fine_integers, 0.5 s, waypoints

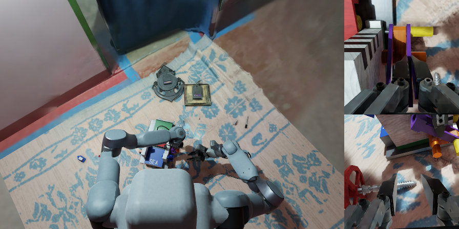R 288 -127 101, -7 79 -61, 93 -17 -34, 33. L 358 -44 71, -3 1 -100, -23 -97 0, 5. Camera 48 -24 1555, 35 0 -94, 0 -100 0
28845,-12714,10057,-18700,-13130,-5596,3252,35799,-4375,7079,-31173,3563,528,471

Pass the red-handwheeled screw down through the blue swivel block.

18772,-14529,12976,-18216,-14393,-3932,3294,35801,-4386,7094,-31179,3558,545,0
